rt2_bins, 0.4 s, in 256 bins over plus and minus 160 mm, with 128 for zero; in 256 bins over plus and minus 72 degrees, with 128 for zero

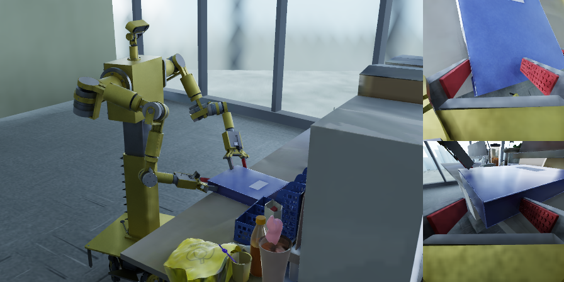R 507 -153 28, 70 65 -29, 68 -74 0, 83. L 579 6 57, 42 -48 -77, -51 -83 24, 83. Base. Camera 1224 -1899 941, -36 87 -34, 92 39 0

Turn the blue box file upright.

0 114 131 129 126 125 127 0 118 131 129 128 128 125 0 128 128 128
